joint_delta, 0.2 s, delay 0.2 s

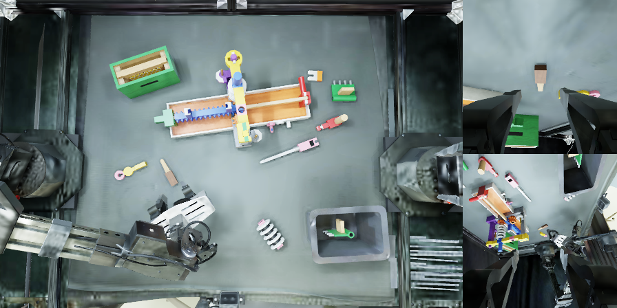R joints 1 -64 32 -1 78 12, -4 -304 326, -1 67 -74, -99 12 12, 53. L joints -21 22 9 18 82 32, -47 129 61, 44 24 -87, -50 86 -1, 44. Camera -5 -7 717, 7 1 -100, 1 -100 0

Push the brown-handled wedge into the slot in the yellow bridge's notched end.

R504508491498496508501 L507504509498489503501
